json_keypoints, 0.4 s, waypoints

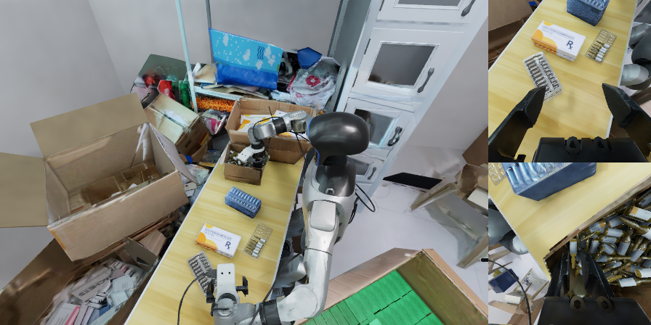R 258 -200 90, -13 23 -96, 83 -50 -23, 14. L 214 285 115, 24 -68 -69, -94 -35 2, 82. Camera 92 515 920, 21 -65 -74, -95 -31 0
{"right": {"points": [273.9, -227.5, 205.5, 244.0, -191.2, 93.8, 272.3, -208.0, 85.9]}, "left": {"points": [185.1, 366.9, 197.7, 166.4, 267.4, 115.7, 261.6, 303.2, 113.5]}}

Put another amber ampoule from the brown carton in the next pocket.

{"right": {"points": [273.3, -225.9, 203.5, 242.3, -189.1, 92.2, 271.4, -206.2, 83.9]}, "left": {"points": [184.8, 366.8, 197.5, 166.1, 267.1, 115.4, 261.7, 303.4, 113.3]}}
